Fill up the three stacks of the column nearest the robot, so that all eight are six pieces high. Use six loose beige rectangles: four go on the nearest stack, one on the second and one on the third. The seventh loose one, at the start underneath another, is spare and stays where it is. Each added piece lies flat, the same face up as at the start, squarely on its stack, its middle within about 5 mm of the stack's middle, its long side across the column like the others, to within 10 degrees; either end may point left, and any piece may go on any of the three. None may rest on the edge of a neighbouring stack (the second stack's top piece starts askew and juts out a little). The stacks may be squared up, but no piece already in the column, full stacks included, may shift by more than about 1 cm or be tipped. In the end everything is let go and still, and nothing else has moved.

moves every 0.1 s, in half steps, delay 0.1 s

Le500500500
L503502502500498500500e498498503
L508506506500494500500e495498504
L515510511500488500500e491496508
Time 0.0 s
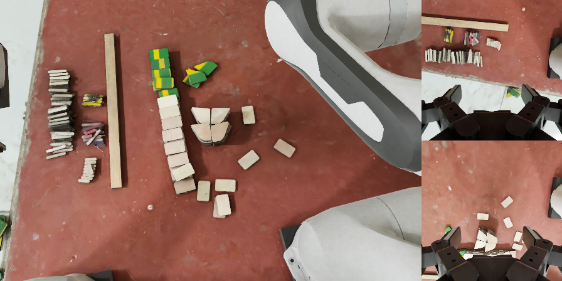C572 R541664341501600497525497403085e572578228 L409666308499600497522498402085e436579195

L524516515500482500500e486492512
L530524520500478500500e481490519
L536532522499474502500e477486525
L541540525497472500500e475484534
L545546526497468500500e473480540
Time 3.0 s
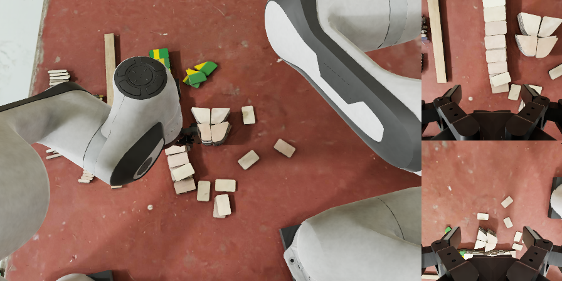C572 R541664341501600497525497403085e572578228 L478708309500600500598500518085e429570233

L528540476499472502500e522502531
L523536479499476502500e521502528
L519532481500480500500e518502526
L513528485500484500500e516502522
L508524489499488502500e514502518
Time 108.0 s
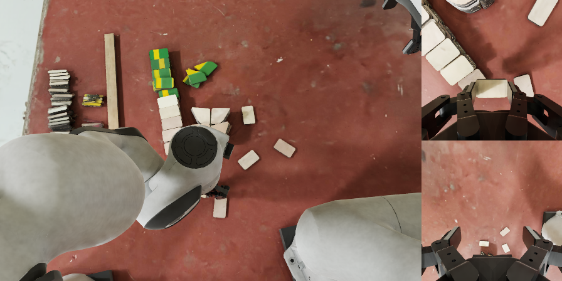C572 R579654350501600498524498403085e571577232 L492731294499600501594501466044e447575249

L472484497497436498490
L472486497497436498490
L474488498497438498490
L481488496497452498490
L482492497497456498490
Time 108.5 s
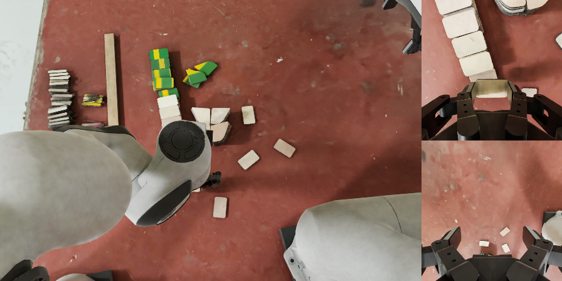C572 R579654350501600498524498403085e571577232 L487730296499600500600501501044e445574248

L482494497497456498490
L482496497497456498490
L487500498498466499490
L491506496500476497490
L495506496500482497490
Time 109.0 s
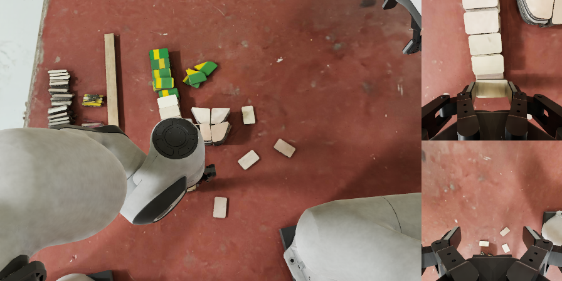C572 R579654350501600498524498403085e571577232 L485731297498600500598502518044e445574248

L498506496500486497490
L497506498500486497490
L498504499498488499490
L498504499498488499490
L500504497498488499490
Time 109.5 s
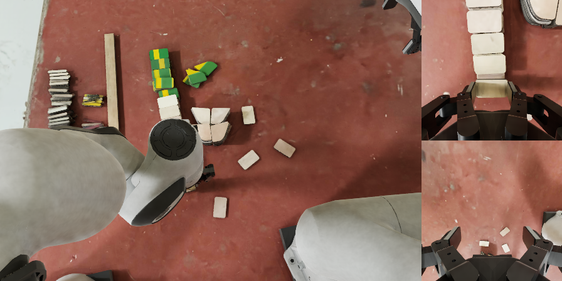C572 R579654350501600498524498403085e571577232 L485731297499600500598501520044e444574248

L500504497498490499490
L500504497498494499490
L501504498
L503504500
L504504498
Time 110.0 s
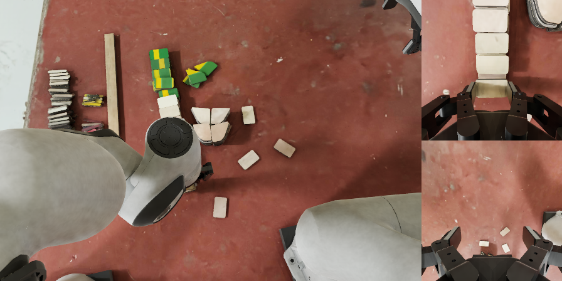C572 R579654350501600498524498403085e571577232 L484731296500600499597501525044e445574248

L504504498
L504504498
hold
hold
hold
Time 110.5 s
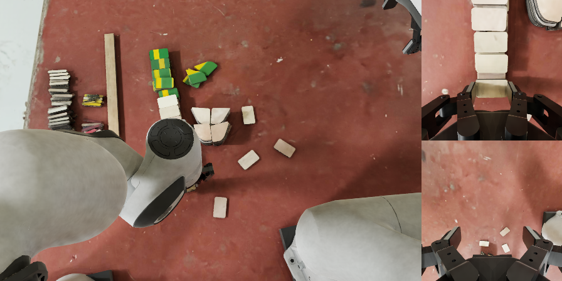C572 R579654350501600498524498403085e571577232 L485731296500600499597500525044e445574248

hold
hold
hold
L500498503
L500506503
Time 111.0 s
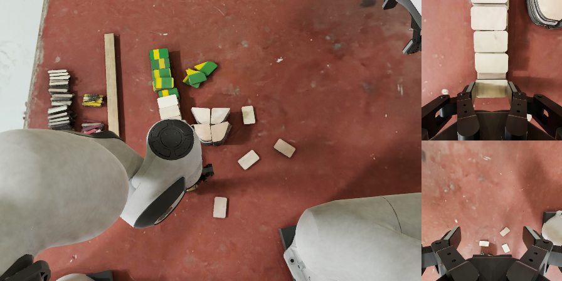C572 R579654350501600498524498403085e571577232 L484732296500600499597501524044e446575249

L500514503
L500516503
L500520503
L501520506
L501520508
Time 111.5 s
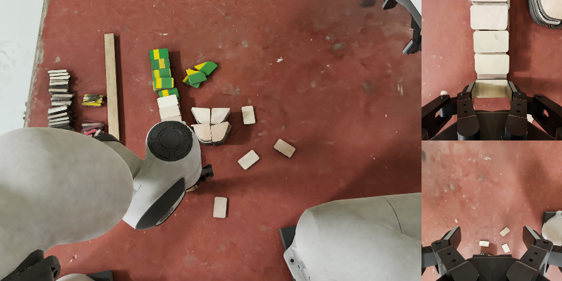C572 R579654350501600498524498403085e571577232 L484733296500600499597500524044e447575250

L500516510
L500514510
L500514510
L498512509
L500508507
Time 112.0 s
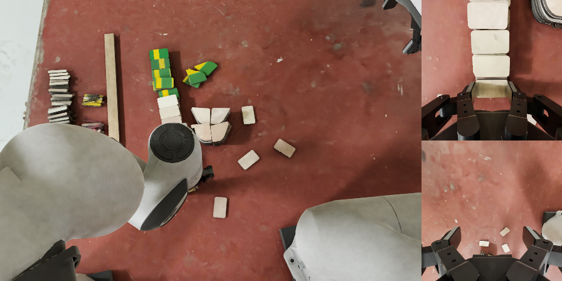C572 R579654350501600498524498403085e571577232 L485736296500600499597501523044e450577252

L500506507
L500502507
L500500507
L500500507
L498500509
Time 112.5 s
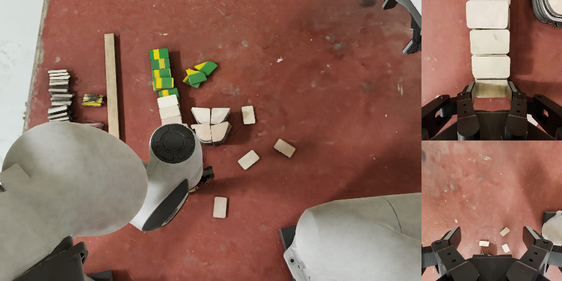C572 R579654350501600498524498403085e571577232 L485737296500600499597501523044e451577253

L498500506
L499500504
hold
hold
hold
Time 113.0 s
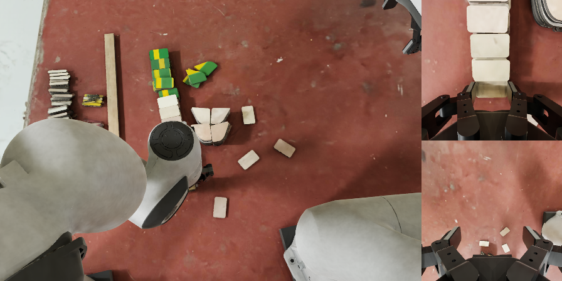C572 R579654350501600498524498403085e571577232 L484737297500600499597500524044e451578253

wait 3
L498500499500500500540
L498500499500500500540
L498500499500500500540
L498500499500500500533
L498500499500500500521
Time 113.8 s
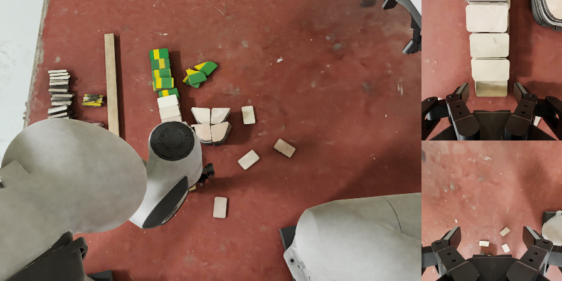C572 R579654350501600498524498403085e571577232 L485737297500600499597500524077e451578254

L498500499500500500508
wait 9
L497486498
L496472495
L518460506500488500500
L540448517500478500500
L569448528503472500500
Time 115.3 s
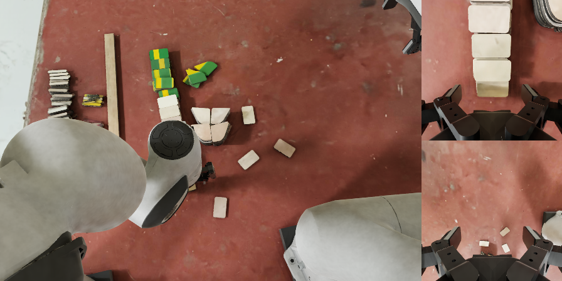C572 R579654350501600498524498403085e571577232 L485736298499600498596501527085e451577253

L590454536503470500500
L579466531502476501500
L579480531502474501500
L578494535500472503500
L566504531500476503500
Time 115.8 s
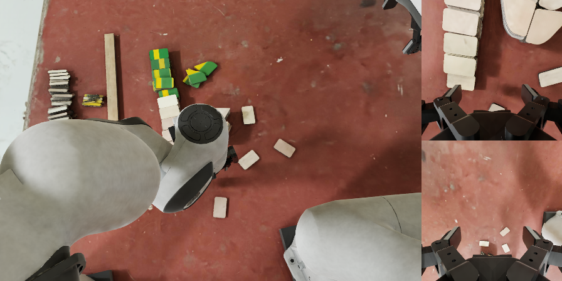C572 R579654350501600498524498403085e571577232 L499730303502600499591499542085e453578252

L576514536499474504500
L583520539499472504500
L575518533499474504500
L576522531500474503500
L570522527499474502500
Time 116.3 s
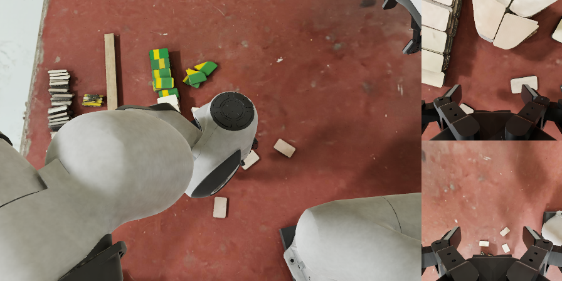C572 R579654350501600498524498403085e571577232 L510732309501600499585500553085e459581255

L564520525499474502500
L555516520499478502500
L547514514499484502500
L539514511499488502500
L534514508499490502500
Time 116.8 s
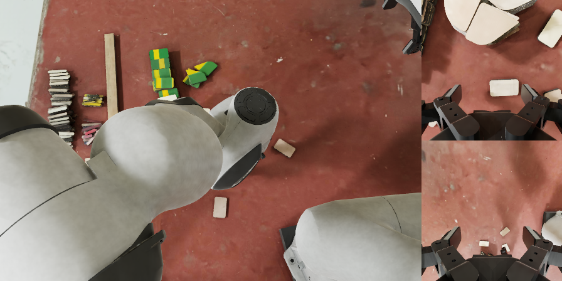C572 R579654350501600498524498403085e571577232 L518736313500600499579500561085e466586259

L531512508500492500500
L530510507500492500500
L526510505500494500500
L522512504500494500500
L520510503500494500500
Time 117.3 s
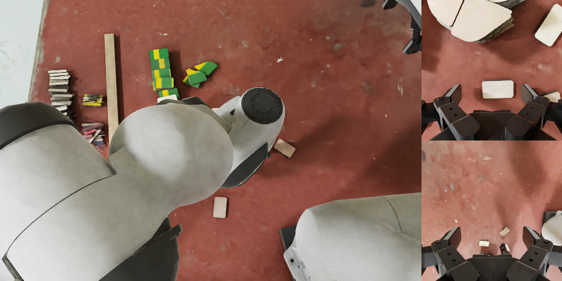C572 R579654350501600498524498403085e571577232 L520740313500600499579501561085e469589260

L518506503500494500500
L518500503501494498500
L518496506501494498500
L518494506501494498500
L518494506501494498500
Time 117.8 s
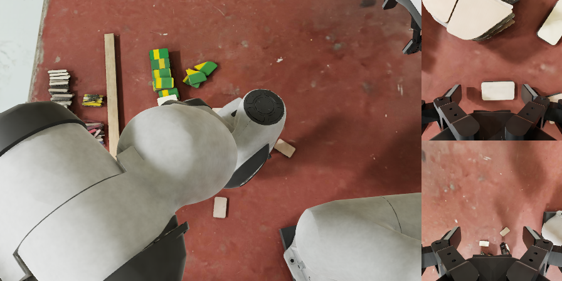C572 R579654350501600498524498403085e571577232 L521741313499600498579502562085e470590261

L515494503501494498500
L510498500
L504500498
hold
hold
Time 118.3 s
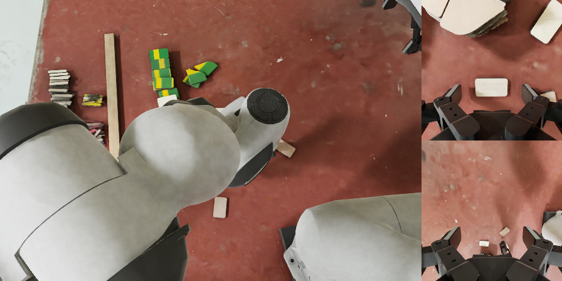C572 R579654350501600498524498403085e571577232 L523740314500600499577500564085e471590261

hold
hold
hold
hold
hold
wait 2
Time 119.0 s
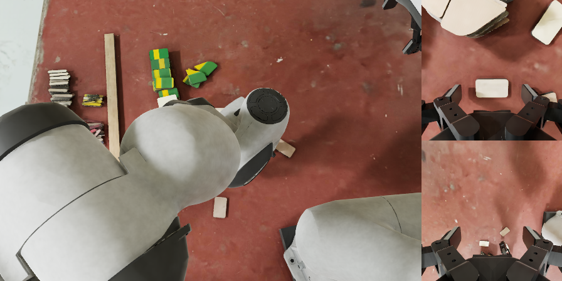C572 R579654350501600498524498403085e571577232 L523740314500600499577501564085e471590261

hold
L501498498500502500460
L501500498500502500460
L501500498500502500460
L500500500500500500460
L500500500500500500460
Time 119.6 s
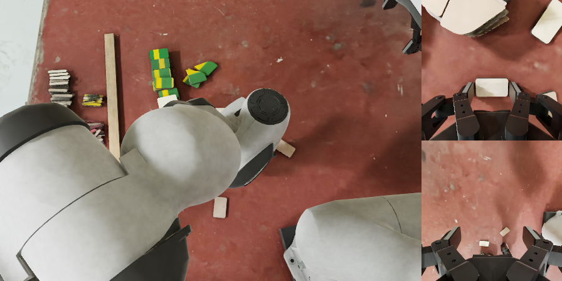C572 R579654350501600498524498403085e571577232 L523740314500600499577500564044e471590261

L497500500500500500460
L498500499500500500460
L498500499500500500460
L497478498
L494456495
L473436485500510500490
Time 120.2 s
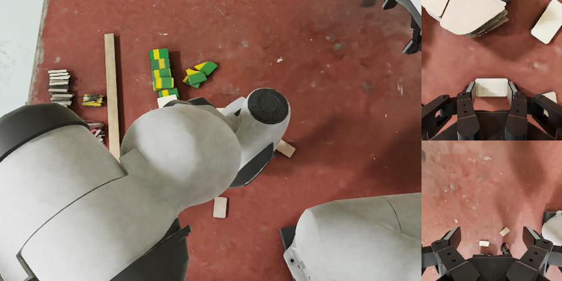C572 R579654350501600498524498403085e571577232 L523740314500600499577501564044e470589260

L455416474500522500490
L432410460501528498490
L412412450503532500490
L404418445503530500490
L397428441502530501490
